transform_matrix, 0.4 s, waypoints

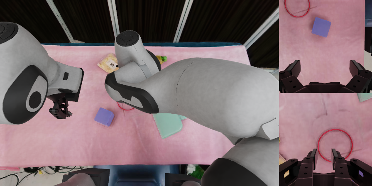R 476 49 135, 0 0 -100, -100 -2 0, 25. L 324 240 302, -4 -1 -100, -100 0 4, 85. Camera 159 -7 846, 36 2 -93, 6 -100 0
right matrix: 0.020 -1.000 -0.004 0.476 -1.000 -0.020 0.002 0.049 -0.003 0.004 -1.000 0.135; gripper: 0.025
left matrix: -0.001 -0.999 -0.036 0.324 -1.000 0.001 -0.011 0.240 0.011 0.036 -0.999 0.302; gripper: 0.085

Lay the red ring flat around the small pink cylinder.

right matrix: 0.009 -1.000 -0.002 0.494 -1.000 -0.009 -0.001 0.078 0.001 0.002 -1.000 0.056
